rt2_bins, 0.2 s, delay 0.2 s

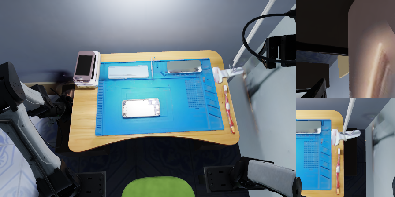R 279 -315 568, 47 0 -88, 2 -100 1, 98. L 333 330 96, 33 -46 -82, 89 45 11, 43. Camera -1 36 1003, 37 -3 -93, -5 -100 1

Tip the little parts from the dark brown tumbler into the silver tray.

0 128 128 128 128 128 128 0 128 128 128 128 129 127 255
